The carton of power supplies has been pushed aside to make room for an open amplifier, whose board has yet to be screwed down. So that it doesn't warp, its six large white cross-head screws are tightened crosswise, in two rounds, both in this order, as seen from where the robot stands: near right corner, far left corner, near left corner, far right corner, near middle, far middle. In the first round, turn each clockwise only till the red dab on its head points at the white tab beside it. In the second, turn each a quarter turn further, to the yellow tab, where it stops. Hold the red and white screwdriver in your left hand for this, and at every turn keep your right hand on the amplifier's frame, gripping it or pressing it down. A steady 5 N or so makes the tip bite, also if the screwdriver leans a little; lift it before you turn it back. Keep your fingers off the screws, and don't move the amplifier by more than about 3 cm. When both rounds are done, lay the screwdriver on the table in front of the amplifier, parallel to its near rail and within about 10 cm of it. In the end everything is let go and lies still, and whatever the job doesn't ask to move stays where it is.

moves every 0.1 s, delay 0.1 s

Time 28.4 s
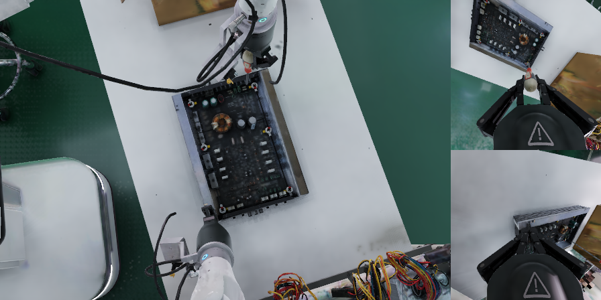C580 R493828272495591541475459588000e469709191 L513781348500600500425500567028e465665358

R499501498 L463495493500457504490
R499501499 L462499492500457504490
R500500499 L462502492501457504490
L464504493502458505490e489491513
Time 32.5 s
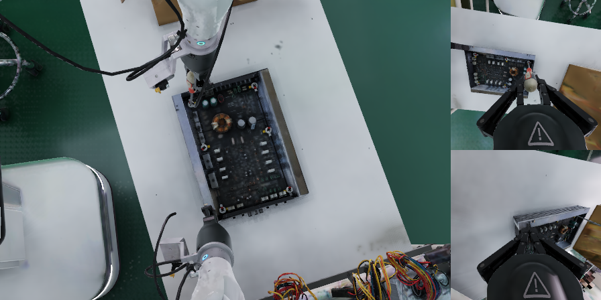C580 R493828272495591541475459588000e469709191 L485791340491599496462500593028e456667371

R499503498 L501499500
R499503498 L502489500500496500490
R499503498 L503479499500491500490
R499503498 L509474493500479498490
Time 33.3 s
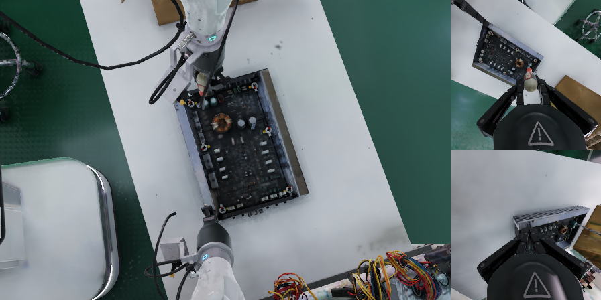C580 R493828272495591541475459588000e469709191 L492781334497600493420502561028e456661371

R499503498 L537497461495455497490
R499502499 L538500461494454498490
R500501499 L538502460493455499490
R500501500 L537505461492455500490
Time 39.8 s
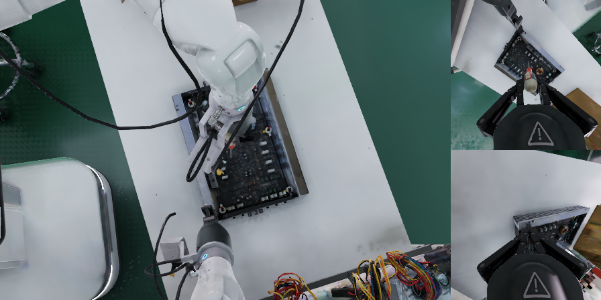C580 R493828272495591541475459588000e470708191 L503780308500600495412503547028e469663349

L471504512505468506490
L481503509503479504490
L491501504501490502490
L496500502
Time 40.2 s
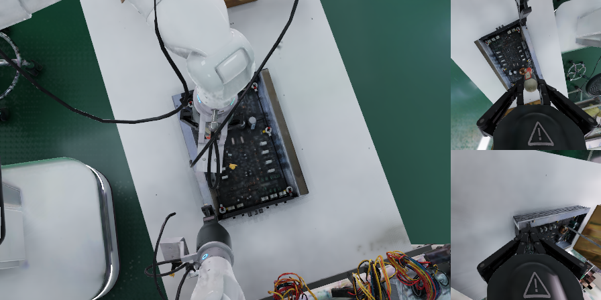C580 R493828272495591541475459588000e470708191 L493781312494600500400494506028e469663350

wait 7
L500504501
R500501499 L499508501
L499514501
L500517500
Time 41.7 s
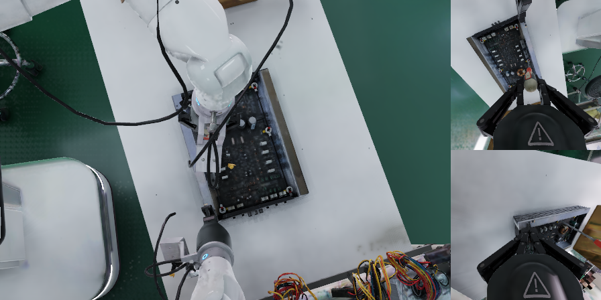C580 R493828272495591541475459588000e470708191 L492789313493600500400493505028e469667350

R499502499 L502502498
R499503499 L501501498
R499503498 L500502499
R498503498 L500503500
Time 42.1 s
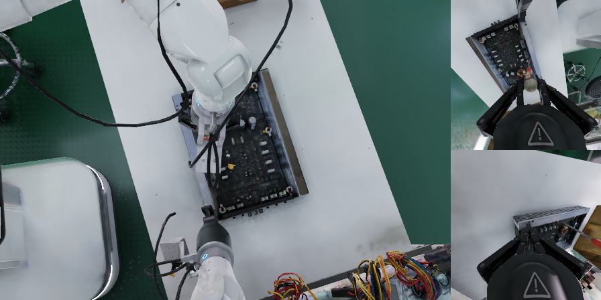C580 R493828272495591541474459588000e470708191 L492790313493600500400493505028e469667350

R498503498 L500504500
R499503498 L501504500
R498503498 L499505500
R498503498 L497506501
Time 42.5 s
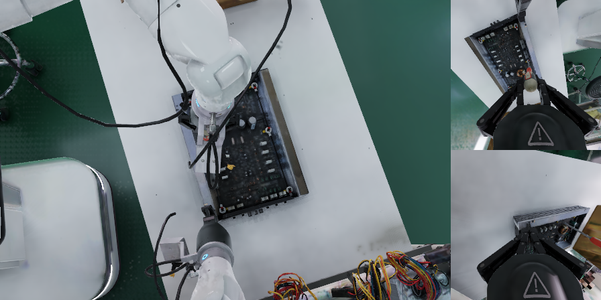C580 R493828272495591541474459588000e470708191 L492791313493600500400493505028e469667350

R498503498 L498504500500508500490
R498503498 L499503500499516500490
R498503498 L499503499498531501490
R498503498 L499504499497544501490
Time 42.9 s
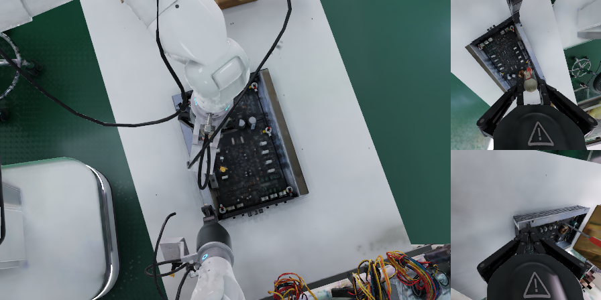C580 R493828272495591541475459588000e470708191 L492791313493600500403494524028e469668350

R498503498 L498504498497548500490
R498503498 L497503498497549500490
R498503498 L497503498497550501490
R498503498 L496503498497549501490
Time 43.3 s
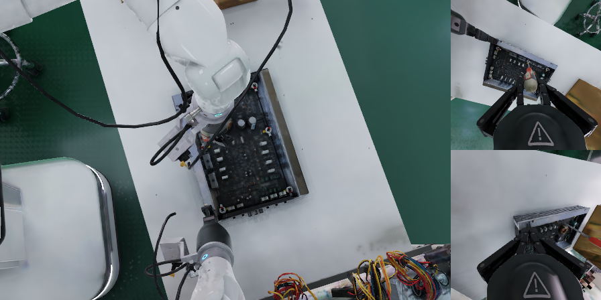C580 R493828272495591541475459588000e470708191 L492791312494600500443496582028e469668350

R498503498 L495503498497549501490
R498503498 L494503499497550501490
R498503498 L494504500497548501490
R498503498 L494504501497547501490
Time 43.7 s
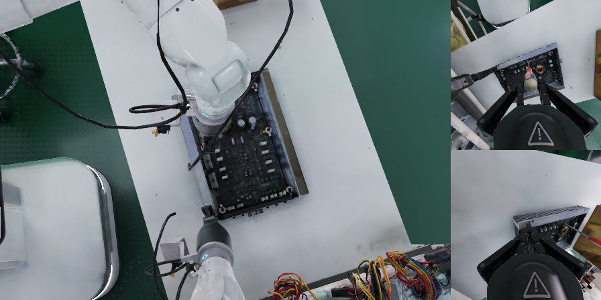C580 R493828272495591541475459588000e470708191 L492791311494600500514501599028e469668349

R498503498 L494504501498534501490
R498503498 L494504502499522501490
R498503498 L496501502500511501490
R498503498 L499498501
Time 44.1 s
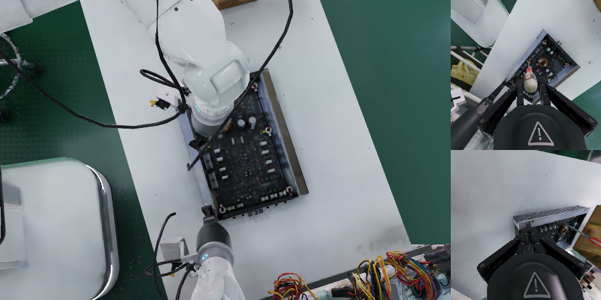C580 R493828272495591541475459588000e470708191 L492791311494600500556504583028e469668349

R498503498 L500488502501495501490
R498503498 L502479501501490500490
R498503498 L509475502501477498490
R498503498 L512475505501467498490
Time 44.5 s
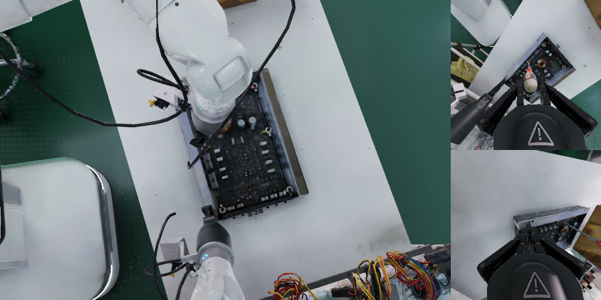C580 R493828272495591541475459588000e470708191 L492785312494600500540502592028e469665350

R498503498 L519483509501459497490
R498503498 L525491511501454497490
R498503498 L527496512500452497490
R498503498 L528496512500452497490
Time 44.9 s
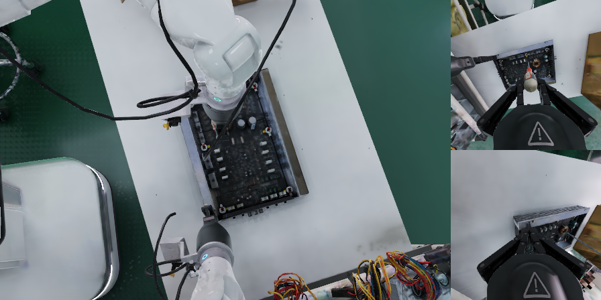C580 R493828272495591541475459588000e470708191 L500780315497600499484500599028e469661351

R499502499 L528498513499452497490
R499501499 L529500512499451497490
R500501499 L528503512498451497490
R500500500 L527505512498452498490
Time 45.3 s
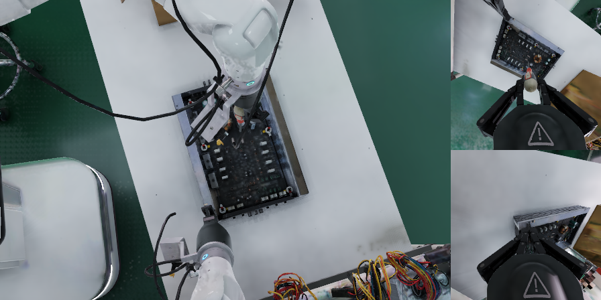C580 R493828272495591541475459588000e470708191 L511779320503600498422503563028e469661351

L526506511497453498490
L526506510496454498490
L519505507497467499490
L513503504498479499490
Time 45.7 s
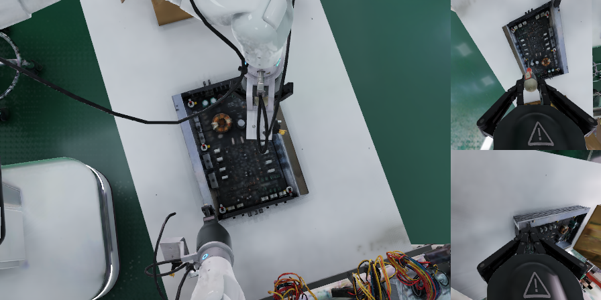C580 R493828272495591541475459588000e470708191 L521781326507600497400507501028e469663350

L506501499499490499490
L503501499
hold
hold
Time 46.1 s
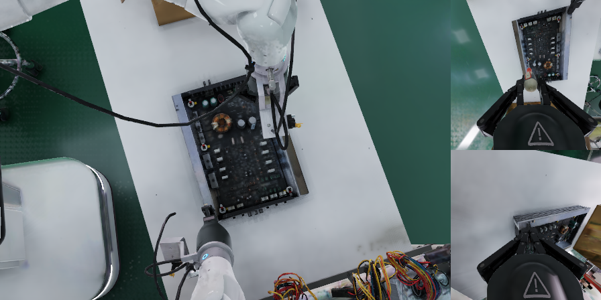C580 R493828272495591541475459588000e470708191 L524781326508600497401508487028e470664349

hold
L501504500
R500501499 L501508498
L501514496
L503517495
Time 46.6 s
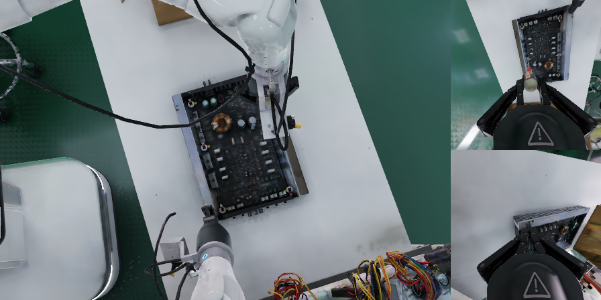C580 R493828272495591541475459588000e470708191 L524784326508600497401508487028e470665348

L502515496
R499502499 L501512497
R499502499 L501507498
R499502499 L501505499
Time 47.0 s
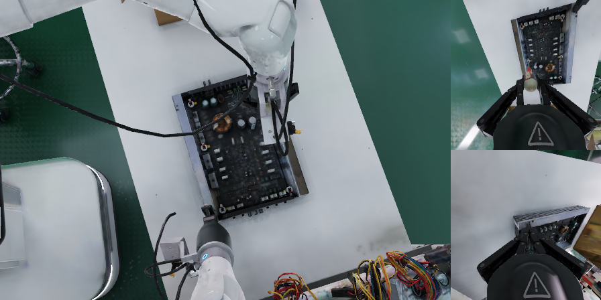C580 R493828272495591541475459588000e470708191 L525789324508600497401508487028e470668346

R499502499 L501502499
R499503498
R499503498 L500502499
R498503498 L500503500
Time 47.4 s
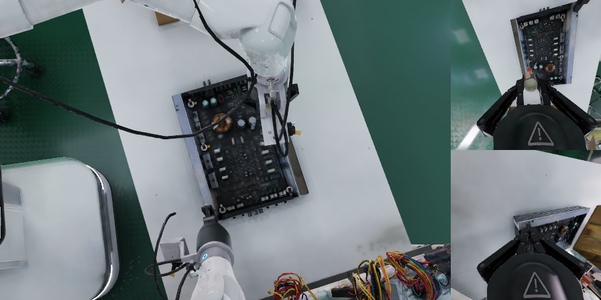C580 R493828272495591541474459588000e470708191 L525790324508600497401508487028e471669346

R498503498 L500504500
R498503498 L501503500
R498503498 L499504500
R498503498 L497506500
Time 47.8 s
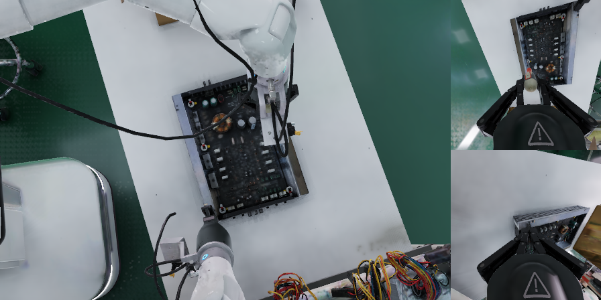C580 R493828272495591541475459588000e470708191 L525791324508600497401508487028e471670346

R498503498 L497505500500507500490
R498503498 L498504500501514500490
R498503498 L498504500502528500490
R498503498 L498504500503539499490
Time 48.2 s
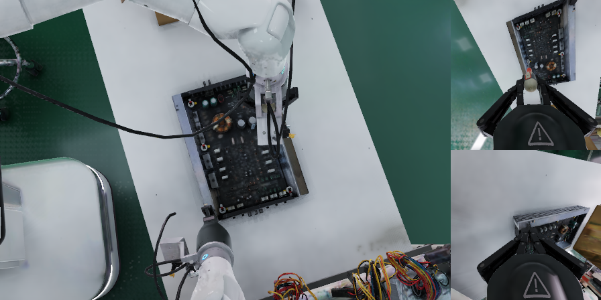C580 R493828272495591541475459588000e470708191 L525791324509600496400509505028e470670346

R498503498 L498504499504543499490
R498503498 L498504499504546499490e500508498
R498503498 L498504499504546499490
R498503498 L497504499504546499490
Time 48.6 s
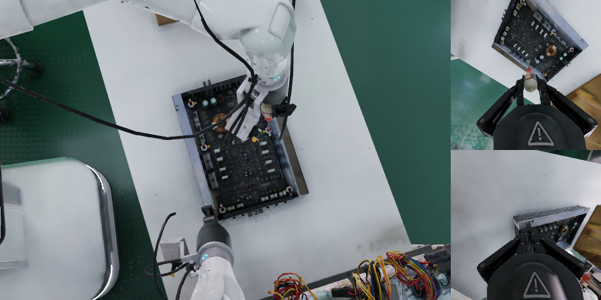C580 R493828272495591541475459588000e470708191 L525791324509600496425509565028e470671346

R498503498 L497504499504546499490
R498503498 L497505500504546499490
R498503498 L497505500504546499490
R498503498 L497505500504546499490
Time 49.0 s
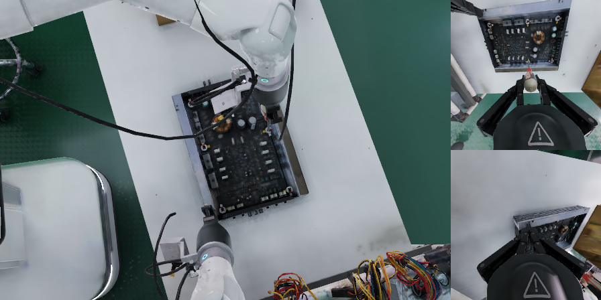C580 R493828272495591541475459588000e470708191 L525791324509600496493505600028e470671346

R498503498 L496505500504546499490
R498503498 L496505500504545499490
R498503498 L496505501504544499490
R498503498 L496505501504543499490
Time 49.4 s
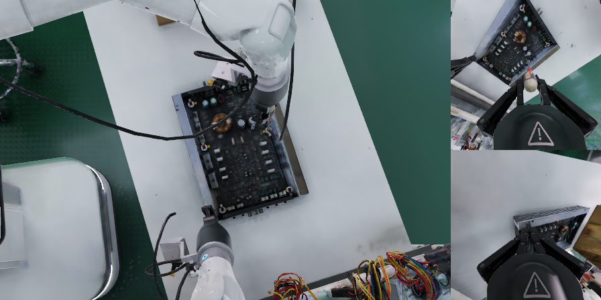C580 R493828272495591541475459588000e470708191 L525791323509600496551499586028e470671346

R498503498 L496505501503531500490
R498503498 L497505502502519500490
R498503498 L498502502502509500490
R498503498 L500500502
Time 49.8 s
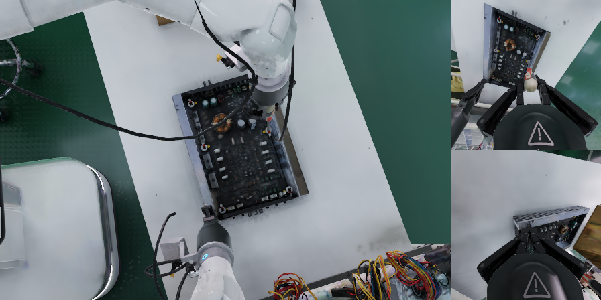C580 R493828272495591541475459588000e470708191 L525791323508600496581496559028e470671345

R498503498 L499491502500494501490
R498503498 L498482502499487501490
R498503498 L497476499496474502490
R498503498 L495475496495463503490
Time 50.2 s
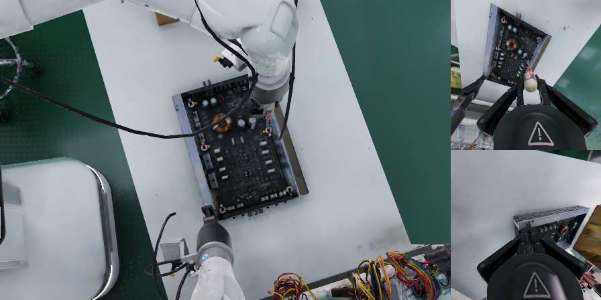C580 R493828272495591541475459588000e470708191 L524787324508600496571497570028e470669346

R498503498 L492482491494457503490
R498503498 L490489485494456503490
R498503498 L488495484494456505490
R498503498 L490496483495454505490
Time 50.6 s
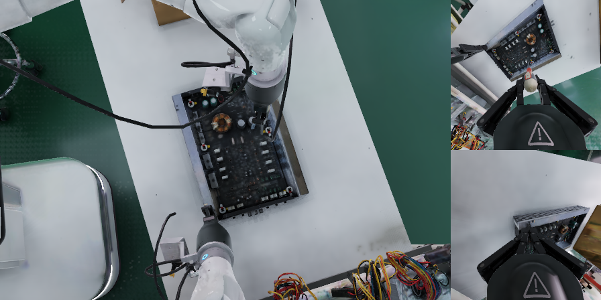C580 R493828272495591541475459588000e470708191 L521781320506600493515506599028e470665349

R498503498 L489497482495454505490
R498503498 L488498481495455505490
R498503498 L489498483495455506490
R498503498 L489498482495455507490
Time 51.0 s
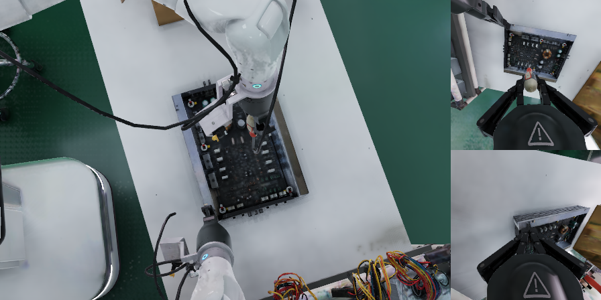C580 R493828272495591541475459588000e470708191 L516780312504599489447511584028e469665350

R498503498 L489498482496454507490
R498503498 L489499482496455507490
R498503498 L489501482496455507490
R498503498 L489502483496454508490
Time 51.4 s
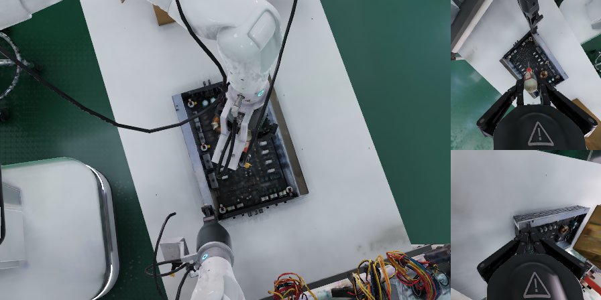C580 R493828272495591541475459588000e470708191 L511780305502599486405507529028e469664350

R499502499 L488503482496455509490
R499501499 L488504482496455509490
R500501499 L488504482497455510490
R500500500 L488503482497456510490e499509500
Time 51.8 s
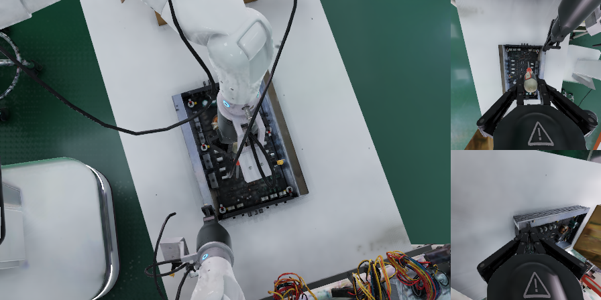C580 R493828272495591541475459588000e470708191 L507781299501598482408494461028e469665351

L488503481497457510490e499510500
L488504482497459510490
L492503488498470507490
L494502492499481505490
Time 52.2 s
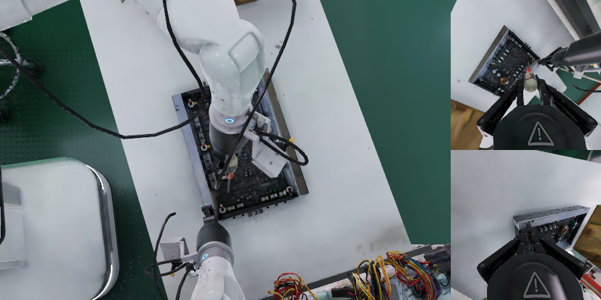C580 R493828272495591541475459588000e470708191 L503782292499598478450481416028e469667351

L497501496500491503490
L499500498
hold
hold
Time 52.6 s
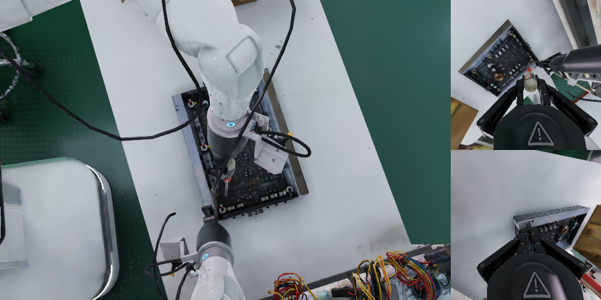C580 R493828272495591541475459588000e470708191 L502783291499598478461479410028e469668350

hold
L499501497
R500501499 L498503494
L497506490
L496509488
R499501499 L496511487
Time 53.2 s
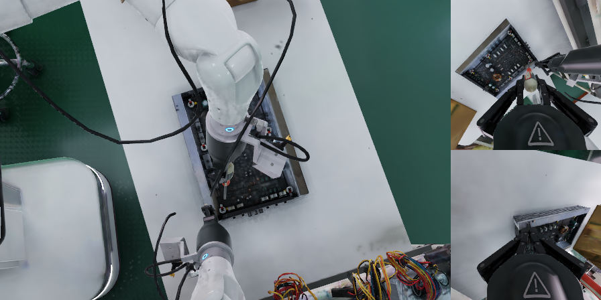C580 R493828272495591541475459588000e470708191 L501784288498598478462479410028e469668349

R499502499 L496513487
R499502499 L497512490
R499502499 L498511493
R499502499 L500508497
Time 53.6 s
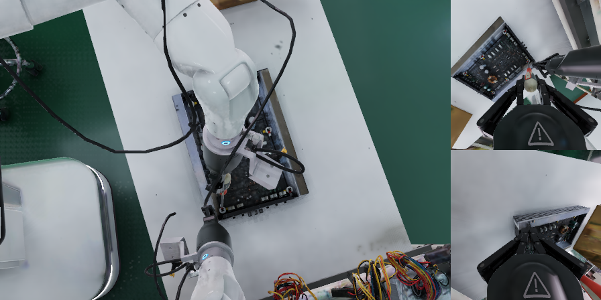C580 R493828272495591541475459588000e470708191 L499789284498598478461479410028e470671346

R499503498 L500506498
R499503498 L501503499
R498503498 L501502499
R498503498 L501501499
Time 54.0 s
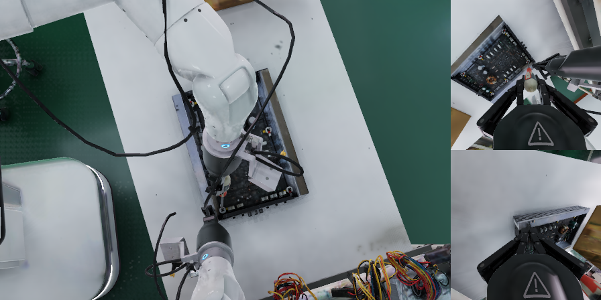C580 R493828272495591541474459588000e470708191 L500790284498598478462479410028e470673345

R498503498 L500502499
R498503498 L500502499e498506502
R498503498 L500503499
R498503498 L499503499
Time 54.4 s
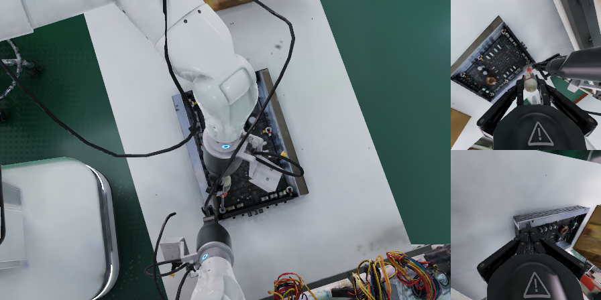C580 R493828272495591541475459588000e470708191 L500791283498598478461479410028e470674345

R498503498 L499504499
R498503498 L498504499
R498503498 L496505499
R498503498 L497504500500507498490
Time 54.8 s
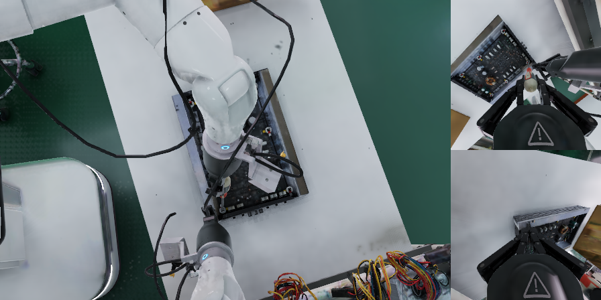C580 R493828272495591541475459588000e470708191 L499792283499598478461479410028e470675345

R498503498 L498504500499513497490
R498503498 L498504500499526494490
R498503498 L498504500500536492490
R498503498 L498504500500542491490
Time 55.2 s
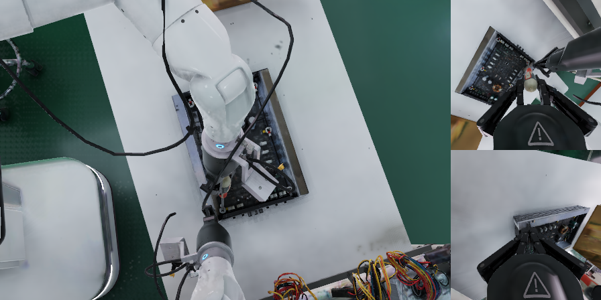C580 R493828272495591541475459588000e470708191 L500792283500597477430483431028e470675346

R498503498 L498504500500544491490
R498503498 L498504500500543491490
R498503498 L497504500500543490490
R498503498 L497504500500544490490
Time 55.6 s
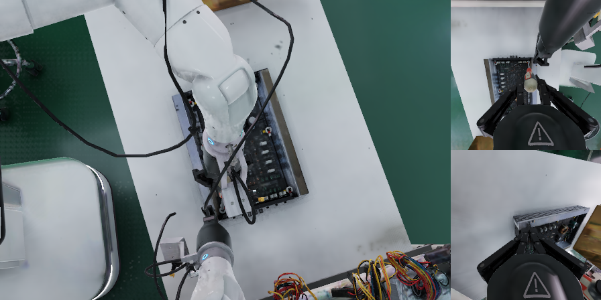C580 R493828272495591541475459588000e470708191 L500792283499597477401497490028e470675346

R498503498 L498504500500544491490
R498503498 L498504499500541491490e499509498
R498503498 L497504499500540491490e498509500
R498503498 L497504500500529494490
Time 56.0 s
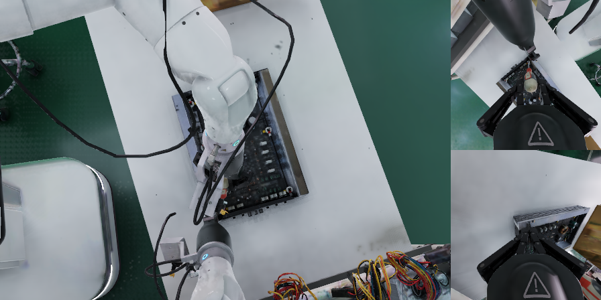C580 R493828272495591541475459588000e470708191 L500792283499597478411509544028e470676345

R498503498 L497504500500518497490
R498503498 L499502500500509499490
R498503498 L501499500
R498503498 L501489503501496501490
